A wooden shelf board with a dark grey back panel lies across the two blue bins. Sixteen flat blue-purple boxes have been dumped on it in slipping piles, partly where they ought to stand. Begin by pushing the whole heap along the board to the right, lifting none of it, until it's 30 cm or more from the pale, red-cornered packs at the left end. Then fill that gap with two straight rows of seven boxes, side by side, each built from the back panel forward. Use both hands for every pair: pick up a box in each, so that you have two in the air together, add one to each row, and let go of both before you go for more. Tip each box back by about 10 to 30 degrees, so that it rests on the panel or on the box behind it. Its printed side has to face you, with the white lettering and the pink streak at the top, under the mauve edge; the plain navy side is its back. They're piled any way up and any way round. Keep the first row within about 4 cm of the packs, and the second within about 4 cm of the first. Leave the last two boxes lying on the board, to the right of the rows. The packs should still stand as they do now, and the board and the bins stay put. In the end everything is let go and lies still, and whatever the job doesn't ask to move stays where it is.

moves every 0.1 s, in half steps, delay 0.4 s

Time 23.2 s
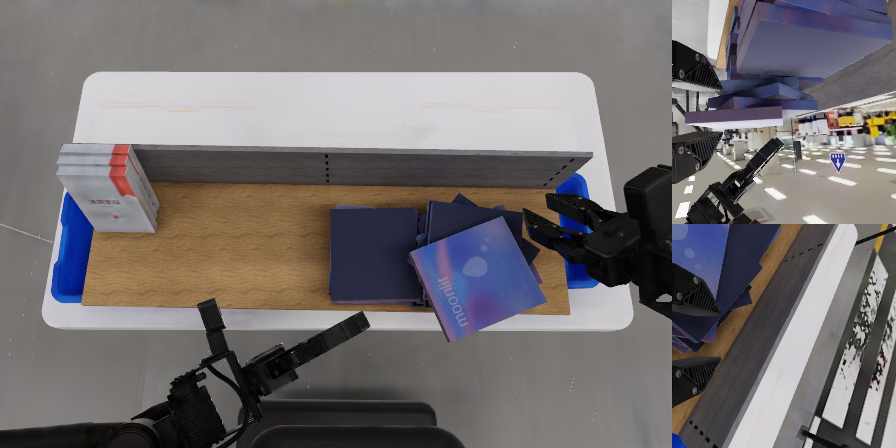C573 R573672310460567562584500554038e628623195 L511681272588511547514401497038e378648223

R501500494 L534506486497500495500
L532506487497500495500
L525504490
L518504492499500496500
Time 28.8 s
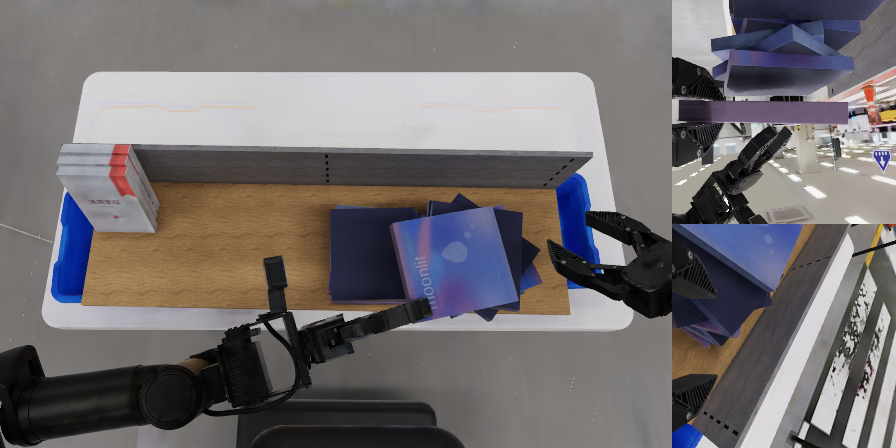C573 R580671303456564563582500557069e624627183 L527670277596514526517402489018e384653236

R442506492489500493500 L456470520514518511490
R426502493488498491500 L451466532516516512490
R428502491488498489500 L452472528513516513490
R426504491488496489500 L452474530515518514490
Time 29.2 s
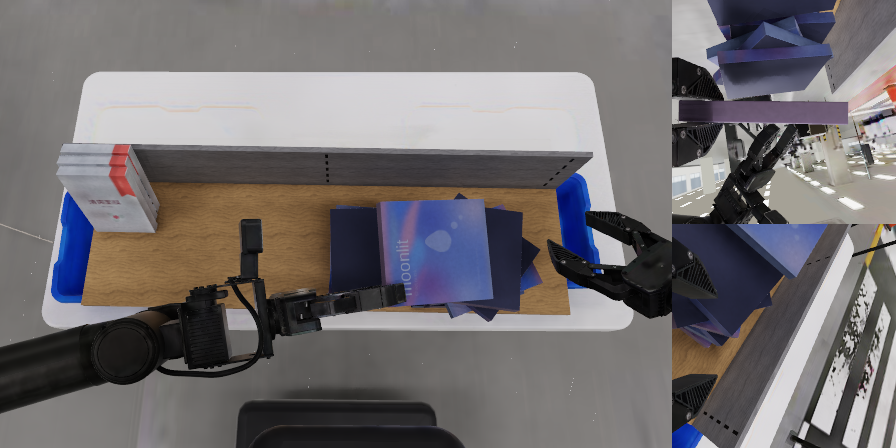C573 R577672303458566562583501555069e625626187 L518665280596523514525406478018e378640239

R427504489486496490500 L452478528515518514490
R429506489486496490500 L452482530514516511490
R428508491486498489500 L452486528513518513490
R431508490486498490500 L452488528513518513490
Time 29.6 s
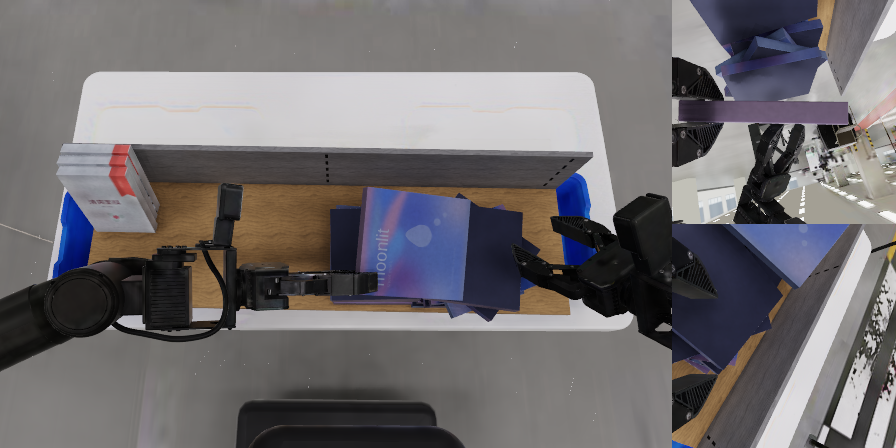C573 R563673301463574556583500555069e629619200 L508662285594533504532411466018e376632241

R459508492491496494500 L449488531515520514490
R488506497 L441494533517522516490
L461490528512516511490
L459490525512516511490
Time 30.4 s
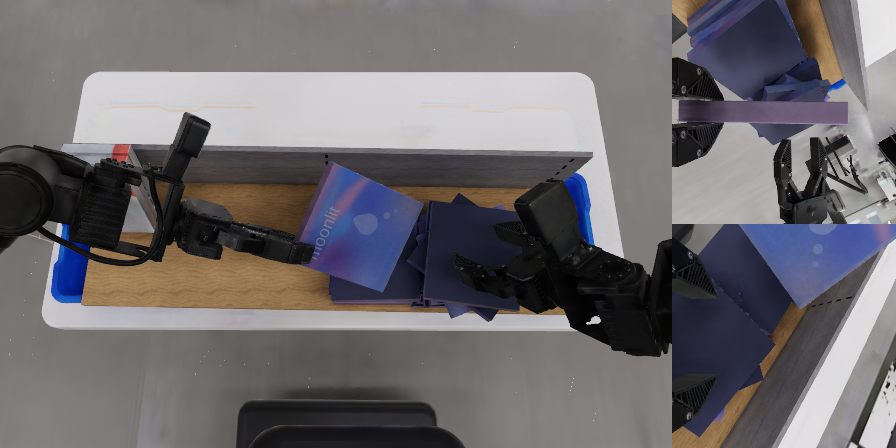C573 R548674299467582548582500557069e630609219 L485663294583554487538428442018e379626250

L462488522510516511490
L465488518510516511490e505468514
L447498522513522515490e502458511
L461494517511518513490
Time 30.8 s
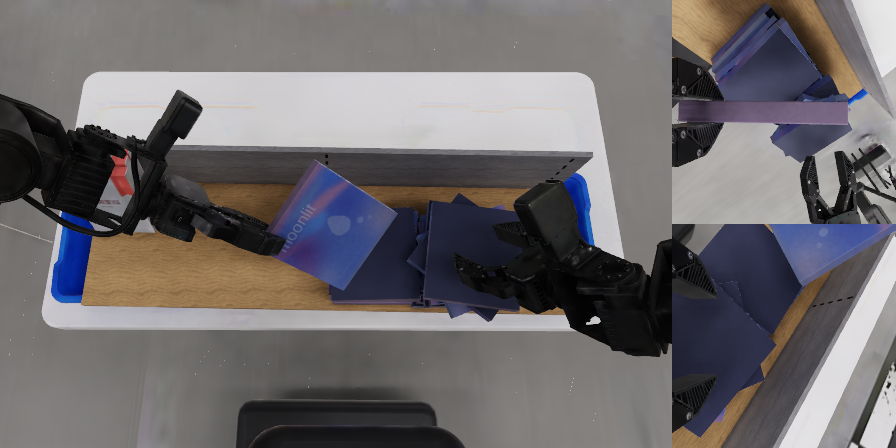C573 R548674299467582548582500557069e630609219 L476664299575564482538437433018e382623255

L464500514511518513490
L448508518512524517490
L460504513509518513490
L462512513509518513490
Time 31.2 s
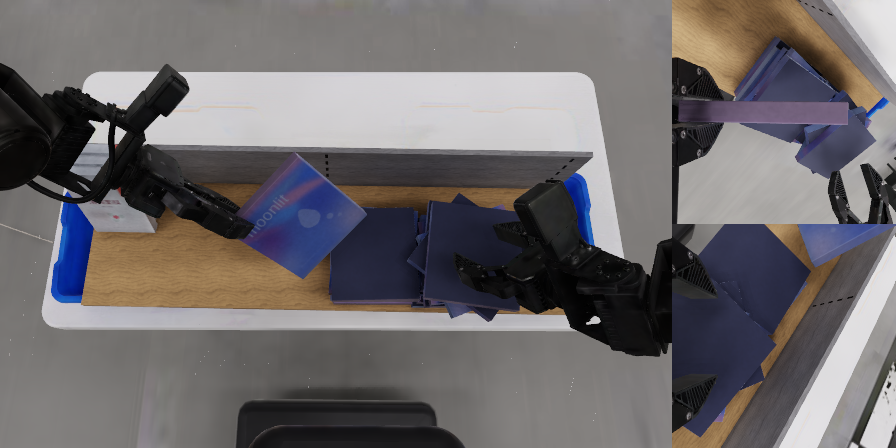C573 R548674299467582548582500557069e630609219 L466664303566572479536445424018e383618257

L448520520512522517490e497474497
L457516515509516514490
L457520516509516513490
L450528521511520515490
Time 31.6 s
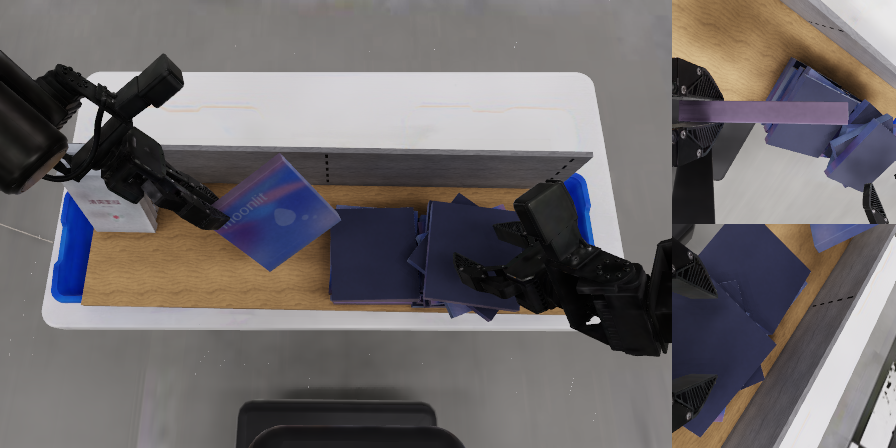C573 R548674299467582548582500557069e630609219 L456666308555580477530456415018e383614257

L455526516509516514490
L455526516509518514490
L448530520510520517490
L453528517509516514490
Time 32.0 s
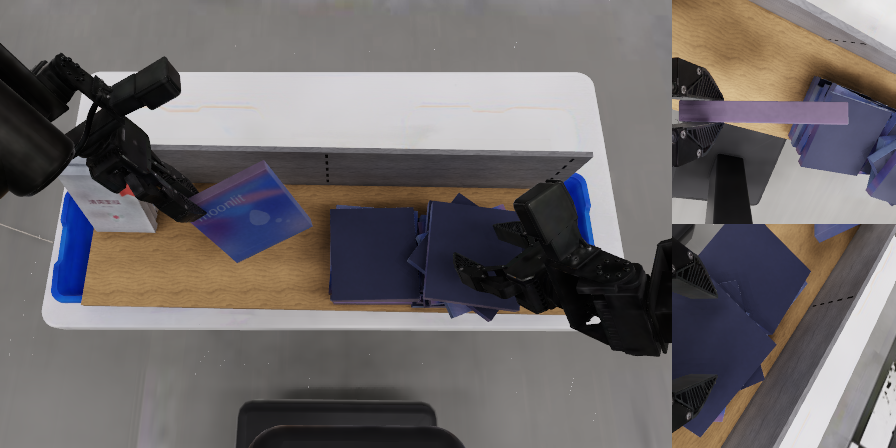C573 R548674299468582548582500557069e630609219 L446672312542588478523466409018e382611257

L455526518509518514490
L452526519511518515490
L457526518509516513490
L475514510504508507490
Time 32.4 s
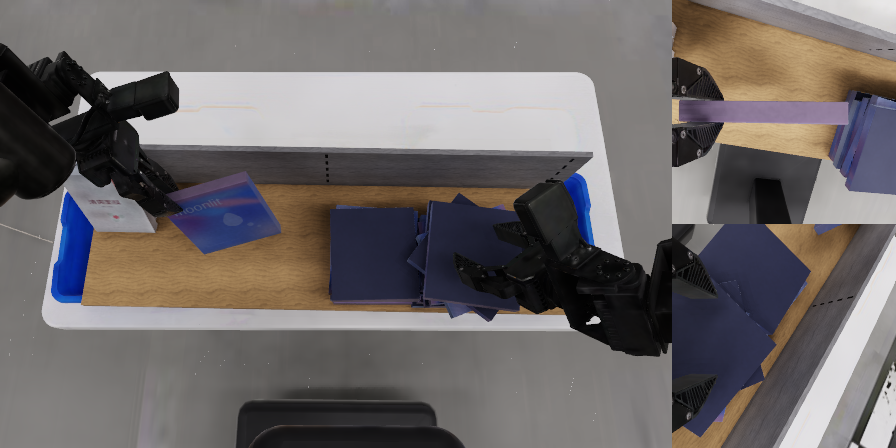C573 R548674299468582548582500557069e630609219 L434679316528594481513477404018e381611256

L480510507502508507490
L477512509504510507490
L480512507504508507490
L484510506503506505490
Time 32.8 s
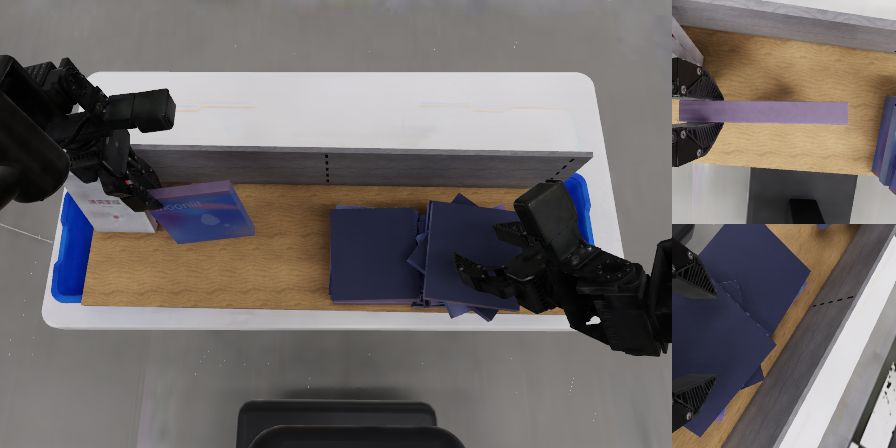C573 R548674299468582548582500557069e630609219 L427683320518597484505483402018e381612255

L486508505501506504490
L486508505503504505490
L489506504503504505490
L491506502501506502490
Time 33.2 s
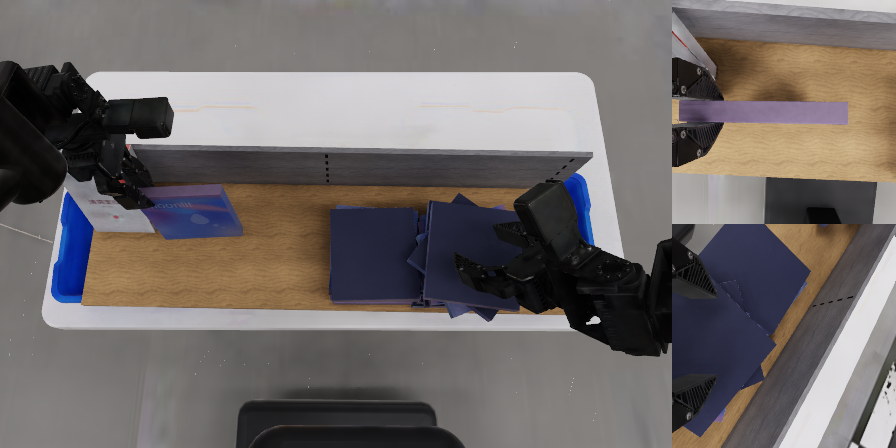C573 R548674299468582548582500557069e630609219 L423685322513598486501486401018e380612254

L491506502501506502490
L491504504
hold
hold
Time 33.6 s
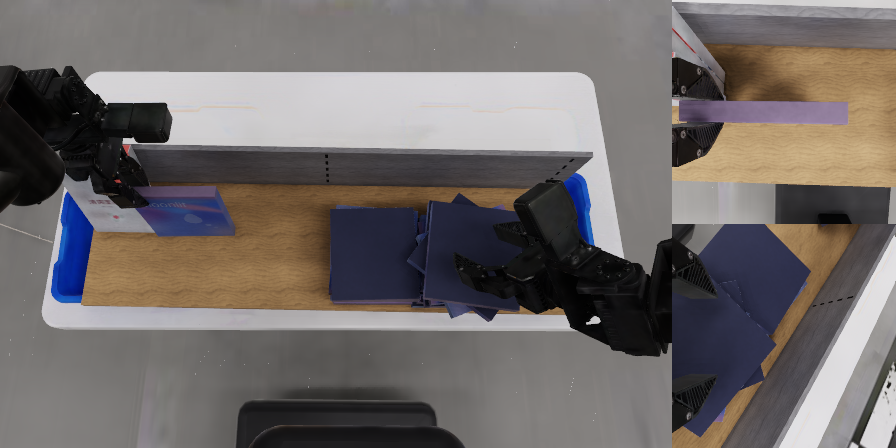C573 R548674299468582548582500557069e630609219 L421687322511599488498488401018e380612254

hold
hold
hold
hold
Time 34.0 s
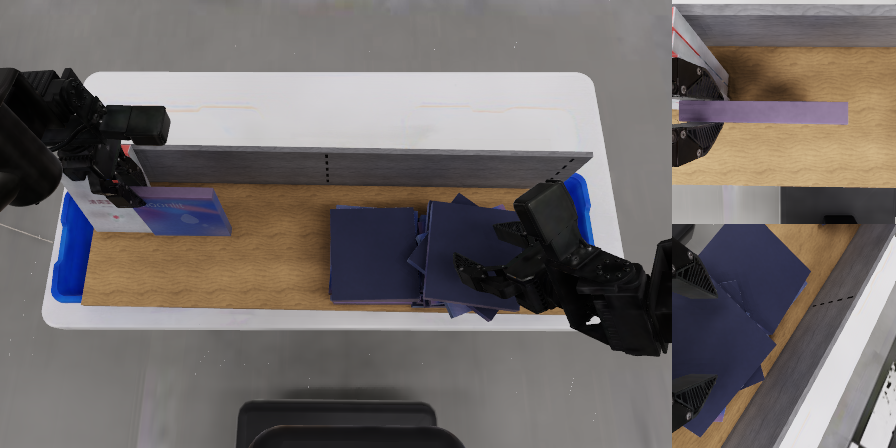C573 R548674299468582548582500557069e630609220 L419687323510599488497489401018e380612254

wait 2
R505504522500516500500
R511508542500532500500
R512512544498536501500
R511514542498536501500
R510514544500536500500
R511514542498534500500
R511514542498534501500
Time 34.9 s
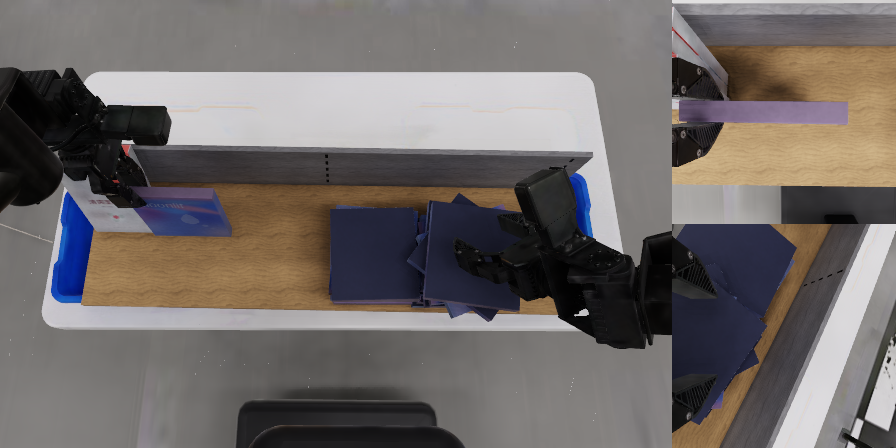C573 R550675306477581553592500540069e629607224 L419687323510599488497488401018e380612254

R512512546500536500500
R510514544498536500500
R508514543498534500500
R508520535500528500500
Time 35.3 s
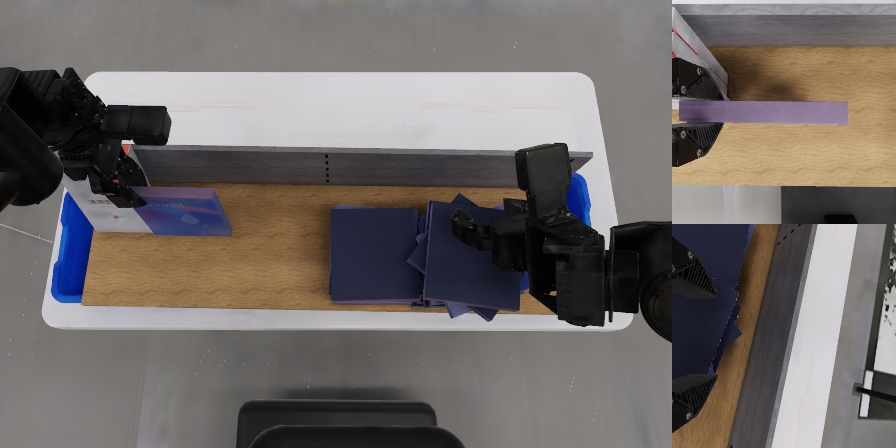C573 R554677317493581558599500511069e626605234 L419687323510599488497488401018e380612254

R504528526500522500500
R501538513498512500500
R499544504
R497532487
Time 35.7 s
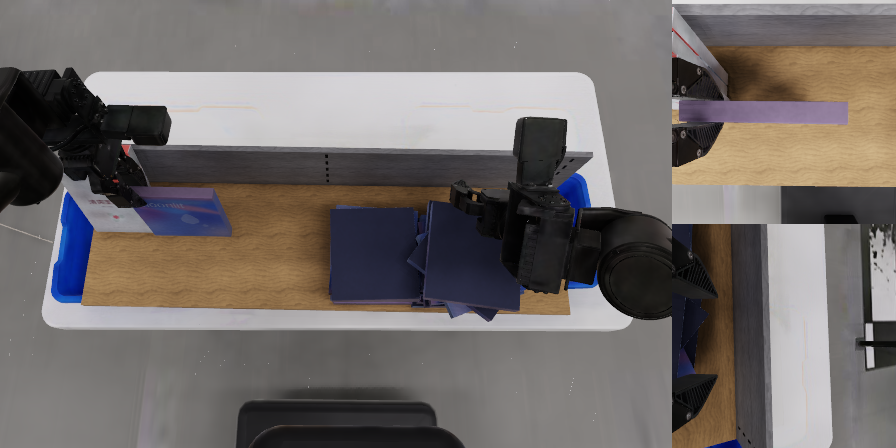C573 R556679325506581558599500489069e622604243 L419687323510599488497488401018e380612254

R494518472
R490506463
R491504459
R489502460
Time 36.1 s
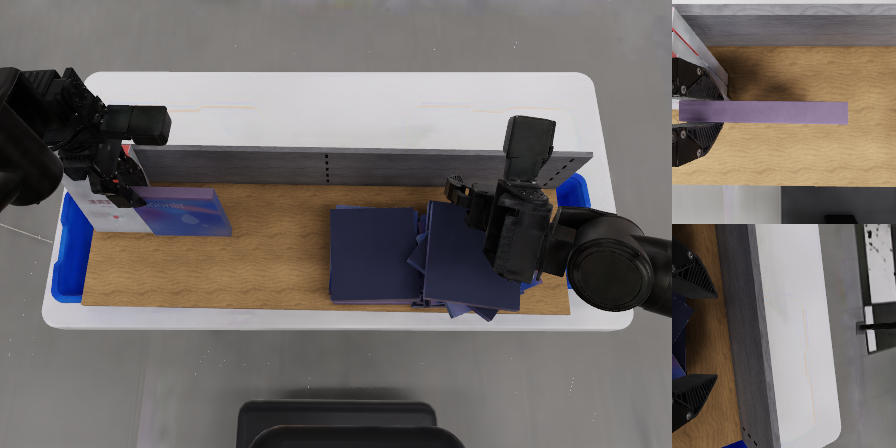C573 R556687325509582557599500484069e620606247 L419687323510599488497488401018e380612254

R490504456
R490502456
R491502459
R494502472
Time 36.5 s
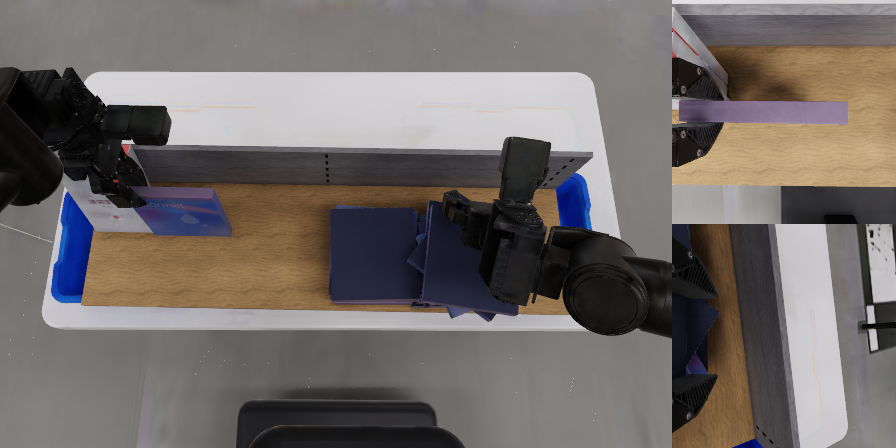C573 R554686318509581558599500484069e621607245 L419687323510599488497488401018e380612254

R498476489
R502448500
R500452510
R498474510e501484496
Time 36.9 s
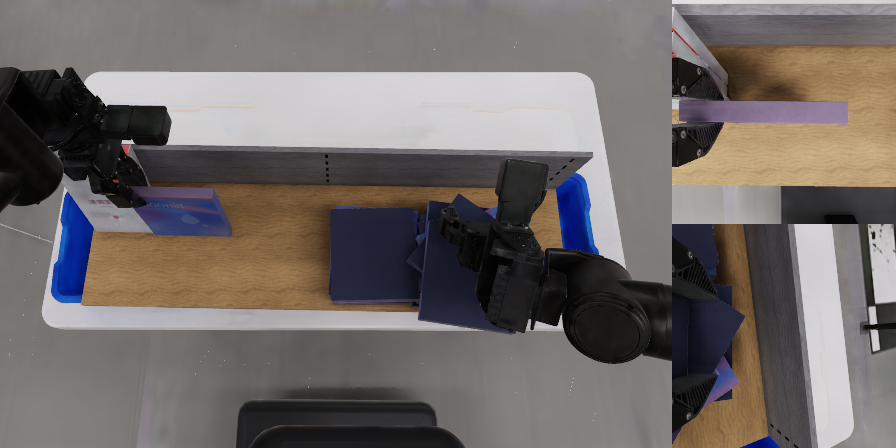C573 R553686313509581557599500484069e622607243 L419687323510599488497488401018e380612254

R500494502e500488500
hold
hold
hold
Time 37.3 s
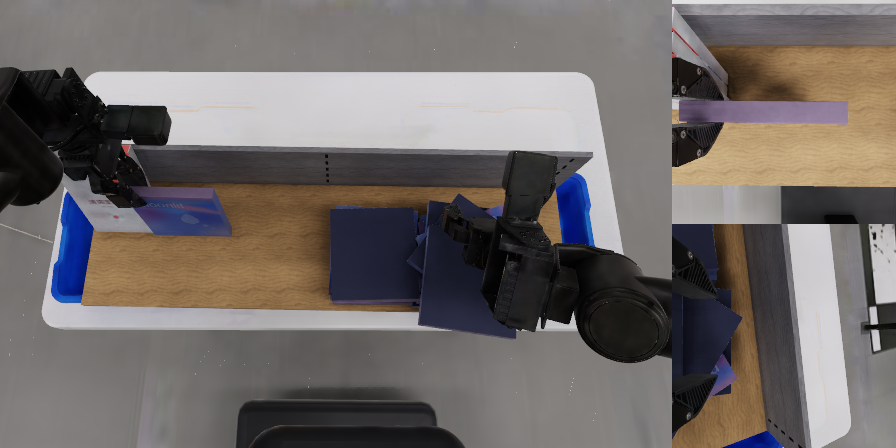C573 R553680313509582557599500484069e623605242 L419687323510599488497488401018e380612254

hold
R498490501510490492469
R497480503519480482469
R498482500518478476475
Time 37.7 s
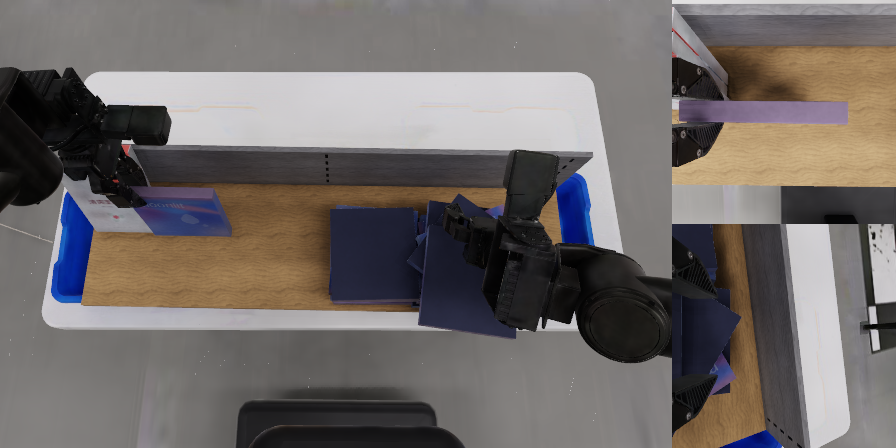C573 R553680313509582557599500484069e623604242 L419687323510599488497488401018e380612254

R500482500518478476490
R498482501518476478500
R500482500518476478500
R500480502520478476500
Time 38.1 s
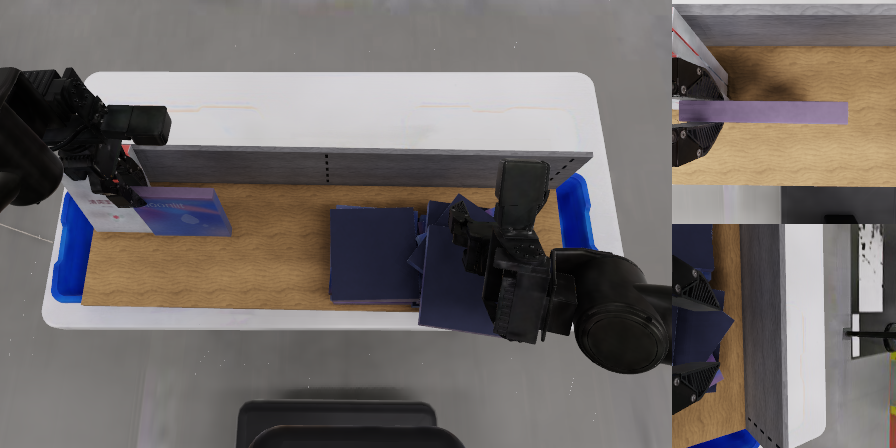C573 R552676314511573568599488497040e623604241 L419687323510599488497488401018e380612254

R500480500520478476500
R498482500518476476500
R500482500518478478500
R500482502520478478500
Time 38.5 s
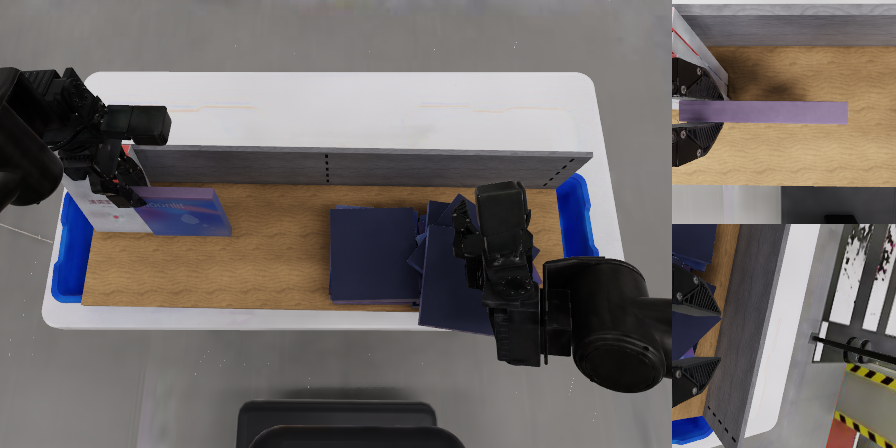C573 R552672315510562578596473509038e623604241 L419687323510599488497488401018e380612254

R500482502520478478500
R500482500518478476500
R500482500518478476500
R500480500520478478500
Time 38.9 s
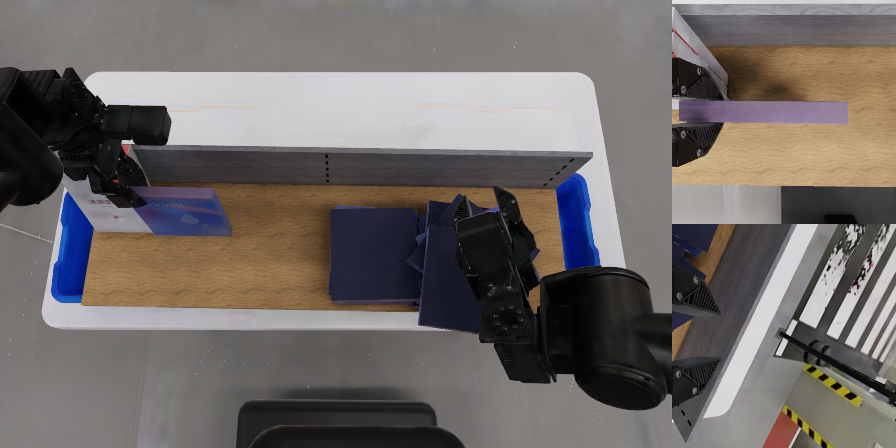C573 R551667315505548588587455520038e624605238 L419687323510599488497488401018e380612254

R502482500520478478500
R502484499518478478500
R503484497518478478500
R507488481520480478500
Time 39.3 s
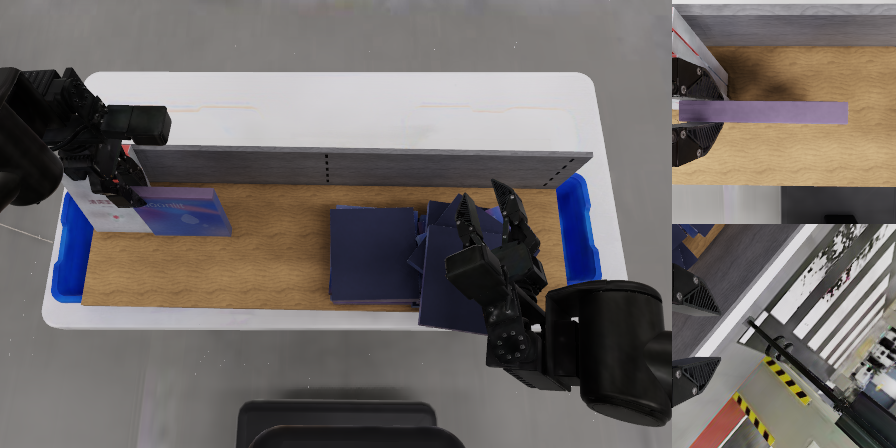C573 R550662316495532595572435526038e627608231 L419687323510599488497488401018e380612254

R513494464520480478500e509578360
R518510441515482481500
R526516426513484480500e474538300
R525522430508488483500e471508339
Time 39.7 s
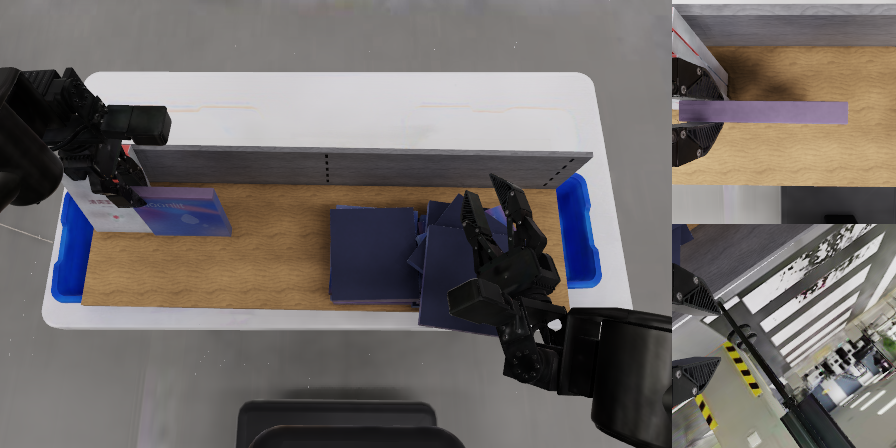C573 R550658315482519597554420526038e629615215 L419687323510599488497488401018e380612254

R530528427506490483500e464476360
R530530427506490485500
R530528427508490485500
R524522450504496491500
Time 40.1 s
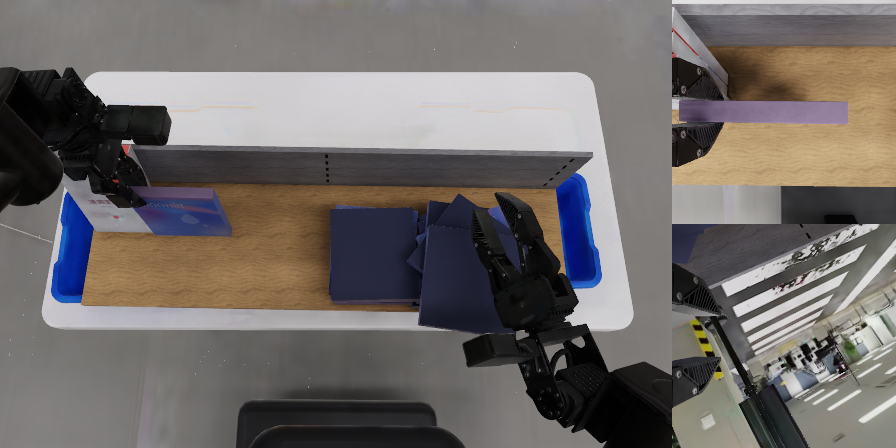C573 R551657305473511596543413522038e627620192 L419687323510599488497488401018e380612254

R524522452504496491500
R521514439509490488500
R529522431508488483500e460458443
R521518454505494489500e470476460
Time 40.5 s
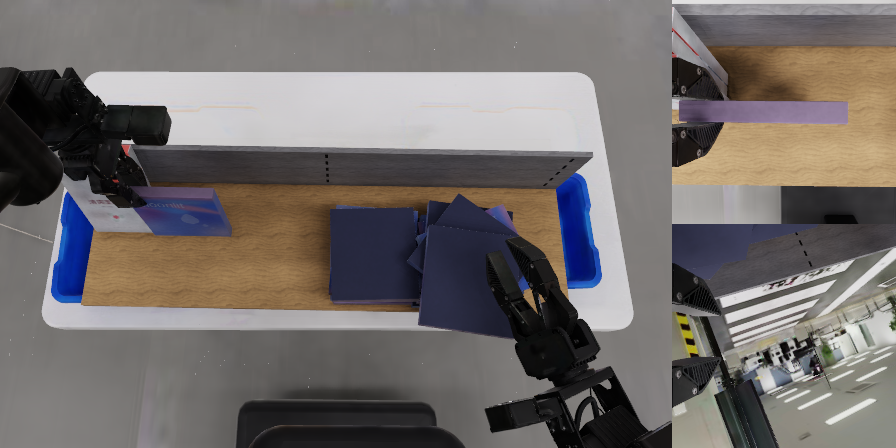C573 R555661292467508594534408520038e620613171 L419687323510599488497488401018e380612254

R523516454507494489500
R517514438509490488500
R527520430508490485500
R519514453504494491500
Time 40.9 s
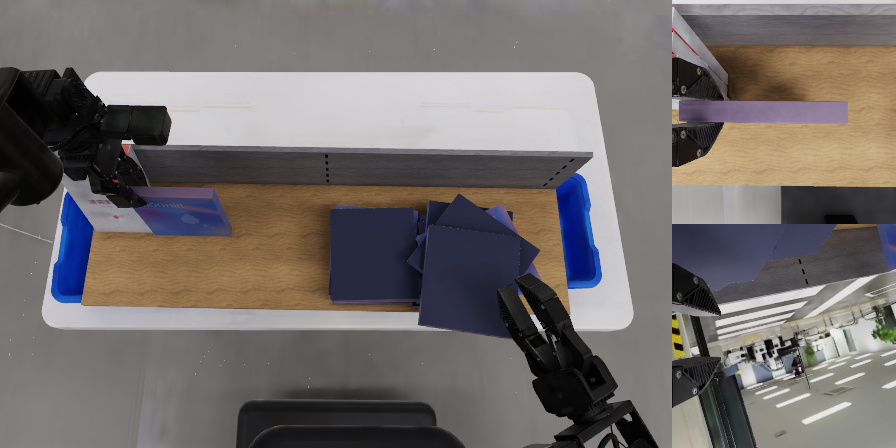C573 R558662280459504591524404515038e614605162 L419687323510599488497488401018e380612254

R521522456507492489500
R518526443511488486500
R521532447507490487500e487500487
R515548462507492489500
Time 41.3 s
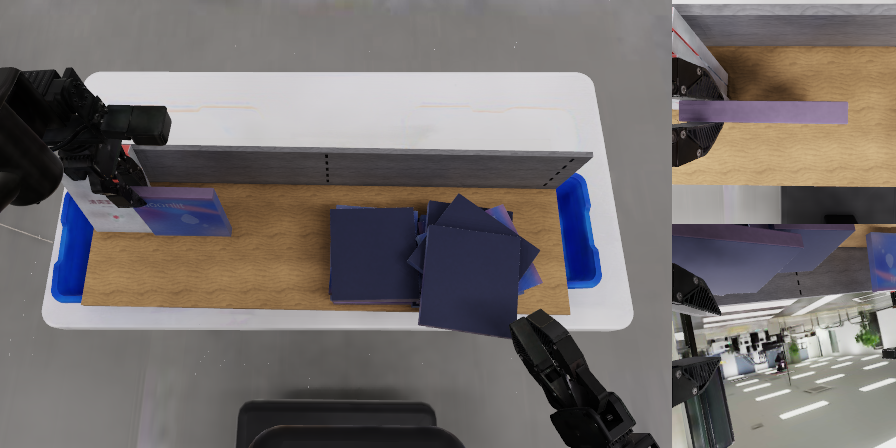C573 R561665269454502589516402511038e611601159 L419687323510599488497488401018e380612254

R512558476509492490500
R506548485506494493500
R502538499503496497500
R499536506502496499500
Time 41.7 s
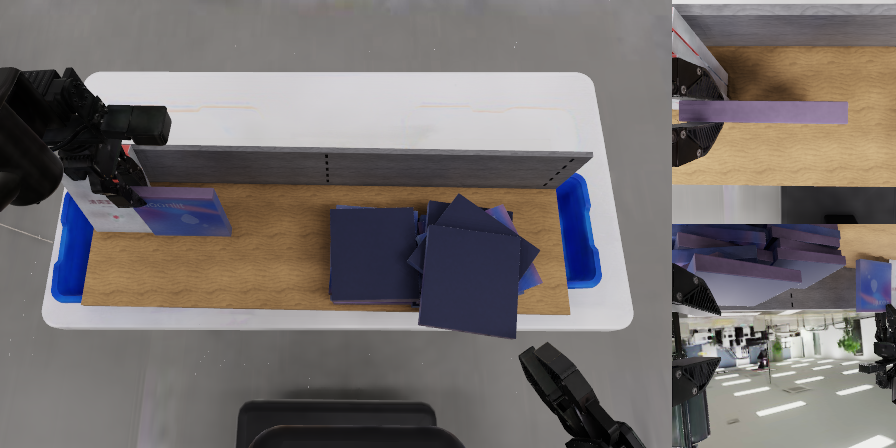C573 R564670260446500584506400504038e610601158 L419687323510599488497488401018e380612254

R498534508
R498528508500498498500
R499522506
R499520504502500499500
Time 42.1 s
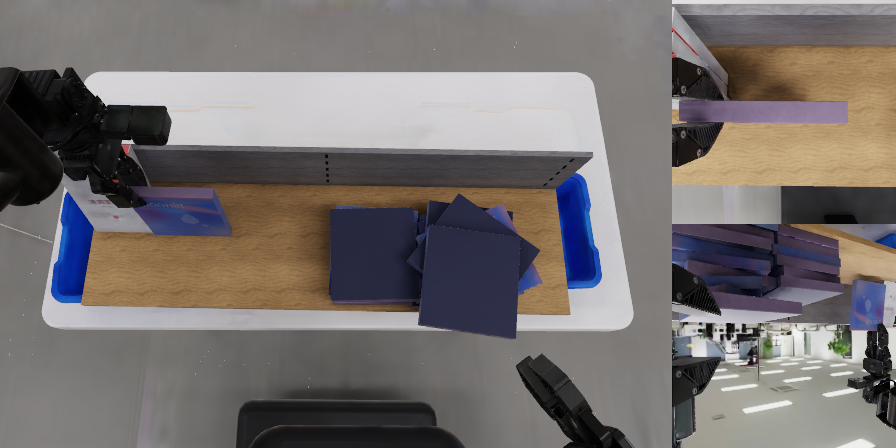C573 R564679258443499582503400501038e613608160 L419687323510599488497488401018e380612254

R500518502
R498516501500498498500
R499516504
R499516504
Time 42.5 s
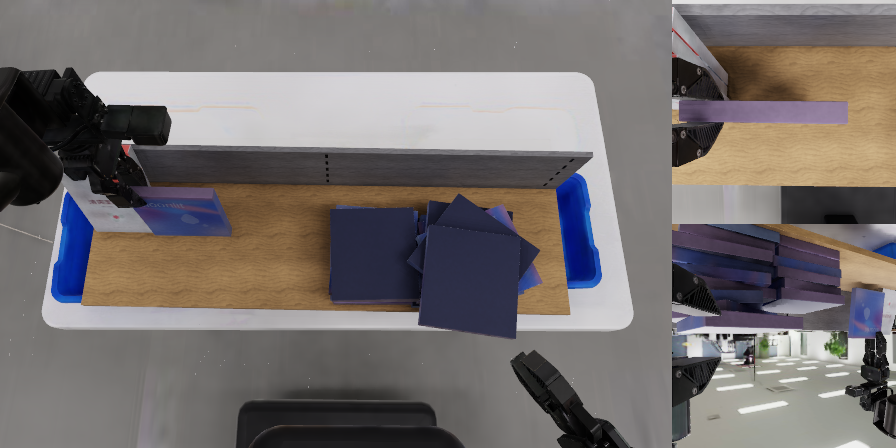C573 R564684260442499582501400500038e615613163 L419687323510599488497488401018e380612254

R500510502
R500504500
hold
hold
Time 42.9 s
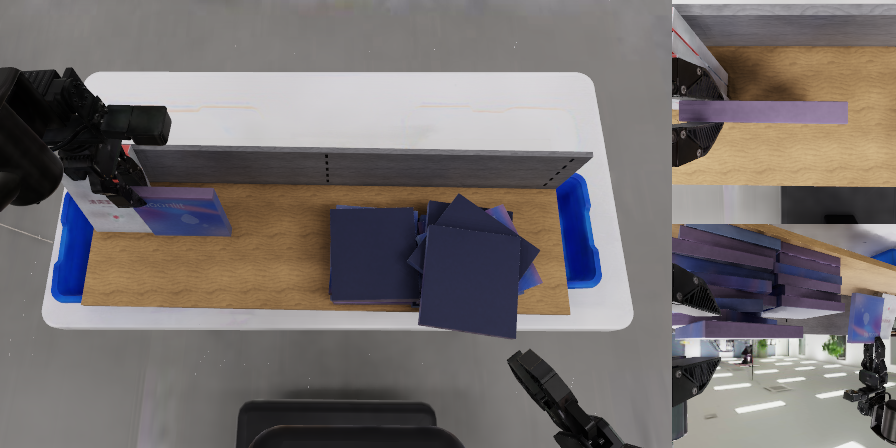C573 R564687260442500581500400500038e616615164 L419687323510599488497488401018e380612254

R490502514
R482502531
R484498523
R485496521
R486500523
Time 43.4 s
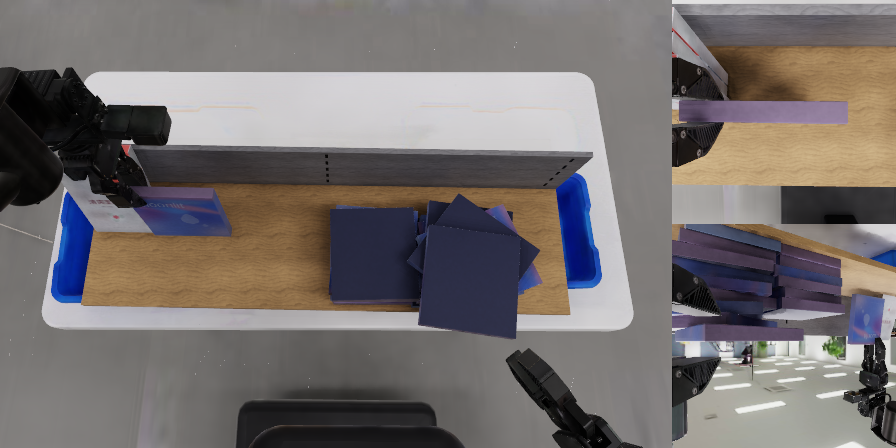C573 R563688262442500581500400500038e616616165 L419687323510599488497488401018e380612254

R484496525
R490498514
R491498510
R491500512
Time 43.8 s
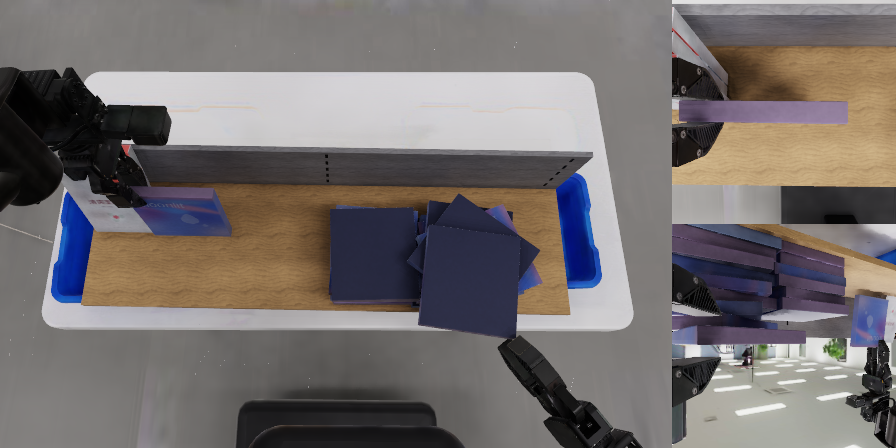C573 R561687266442500581500400500038e617618167 L419687323510599488497488401018e380612254

R490498514
R490498514
R490498514
R491498512
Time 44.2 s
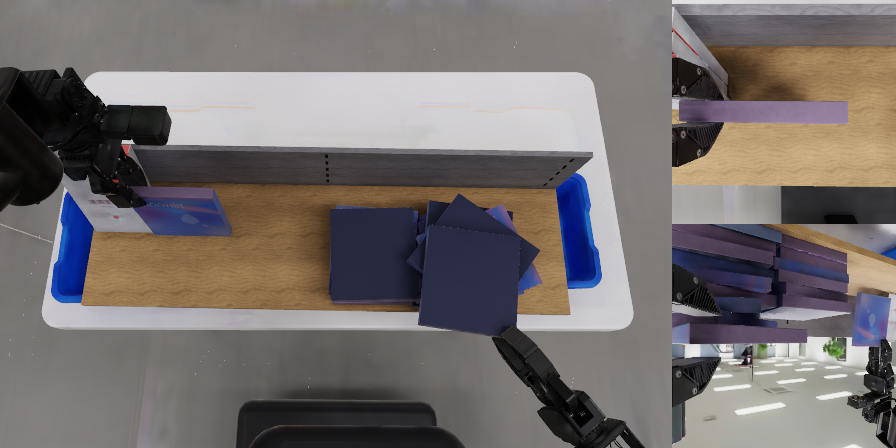C573 R559687270442500581500400500038e618620169 L419687323510599488497488401018e380612254

R494500507
hold
hold
hold
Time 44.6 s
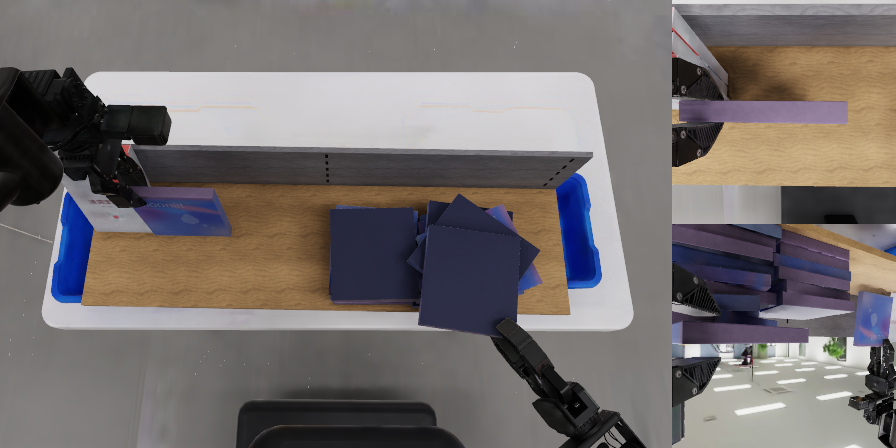C573 R558687272442500581500400500038e619622170 L419687323510599488497488401018e380612254

R500500500500500500462
R500500500500500500462
R500500500500500500472
R500500500500500500482
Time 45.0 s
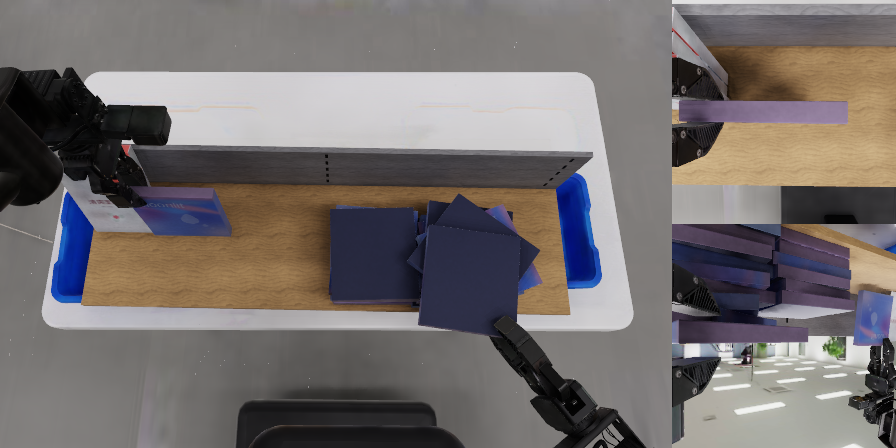C573 R557687272442500581500400500033e619622170 L419687323510599488497488401018e380612254

R500500500500500500482
R500500500500500500482
hold
hold
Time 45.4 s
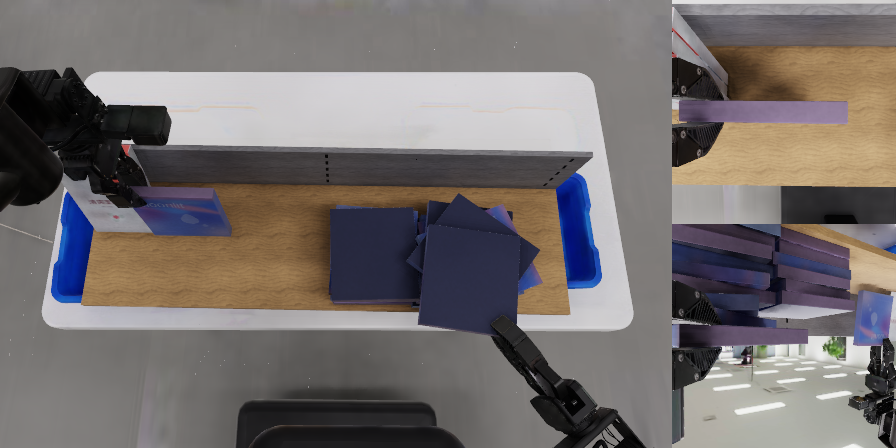C573 R557687272442500581500400500018e619621170 L419687323510599488497488401018e380612254

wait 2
R493472504498498501490
R486444509495498503490
R464426522488494505490
R448428535482490508490
R430424545479486511490
R420428551474484512490
R414426551474482512490
R413422553476482513490
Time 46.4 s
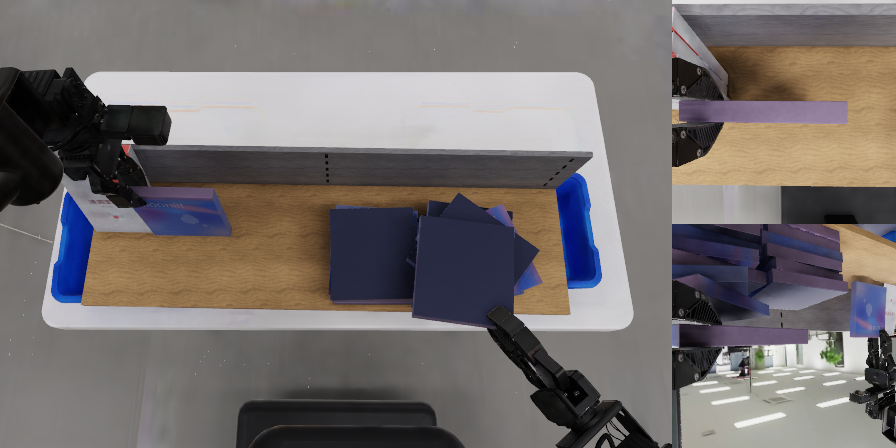C573 R551676277439506579504401511018e620617171 L419687323510599488497488401018e380612254

R415426554474484512490
R416428552475484510490
R423442545477484509490
R433454540480486506490
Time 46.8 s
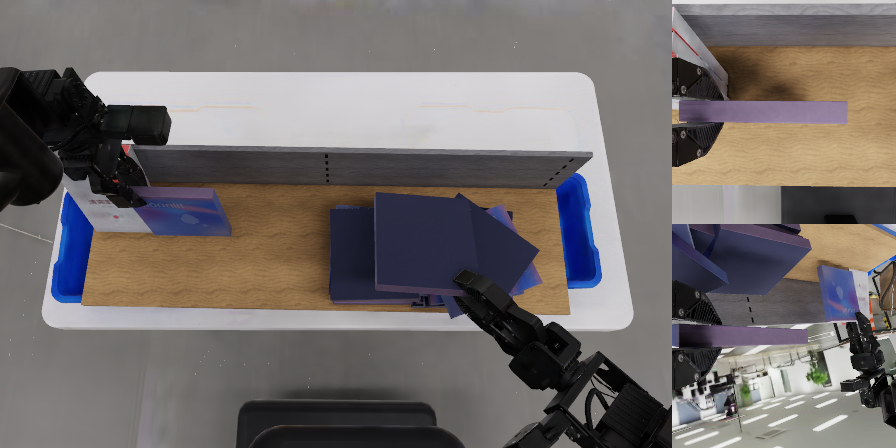C573 R534663289429518568512408537018e625617184 L419687323510599488497488401018e380612254

R452468530485492503490
R451476532481492502490
R442484536470490503490
R461484526484492500490
